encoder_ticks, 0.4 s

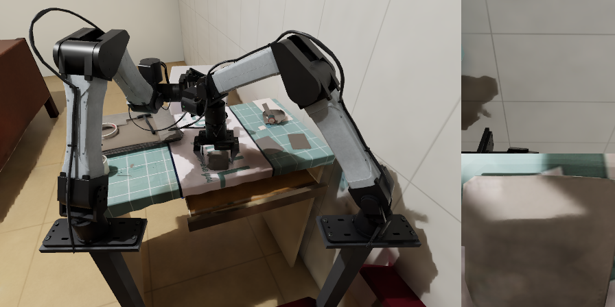R joints 53 132 103 -61 0 53, 262 40 16, -1 -2 -100, 1 -100 2, 84. L joints -11 121 61 58 78 -89, 399 63 173, 1 -100 -1, 2 -1 100, 90. Camera -353 16 521, 79 -2 -62, -2 -100 1
2654,3552,3216,1351,2049,2650,84,1923,3423,2747,2703,2941,1032,90

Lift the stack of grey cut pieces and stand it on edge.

2633,3510,3234,1296,2046,2629,85,1923,3423,2747,2703,2941,1032,90
